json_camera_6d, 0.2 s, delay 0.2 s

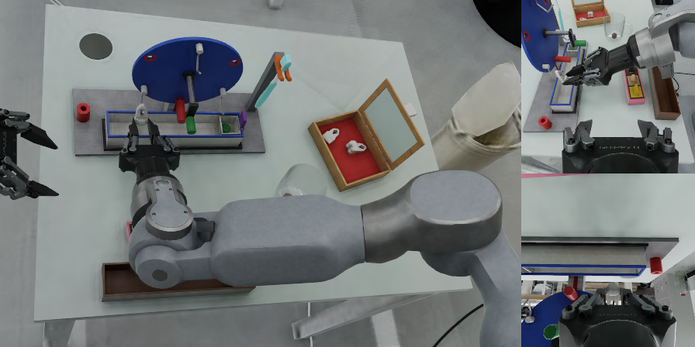R -201 -84 901, -29 -61 74, -94 3 -34, 21. L -290 -6 751, 37 29 88, 17 91 -37, 72. Camera 880, 31 -42 -86
{"right": {"position": [-0.201, -0.084, 0.901], "rotation": [-0.187, 0.790, 0.584, -0.939, 0.031, -0.343], "gripper": 0.021}, "left": {"position": [-0.290, -0.006, 0.751], "rotation": [0.914, -0.285, -0.289, 0.166, 0.912, -0.375], "gripper": 0.072}}

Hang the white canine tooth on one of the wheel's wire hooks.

{"right": {"position": [-0.201, -0.085, 0.904], "rotation": [-0.190, 0.790, 0.583, -0.940, 0.024, -0.339], "gripper": 0.008}, "left": {"position": [-0.290, -0.006, 0.751], "rotation": [0.914, -0.286, -0.289, 0.167, 0.912, -0.374], "gripper": 0.072}}
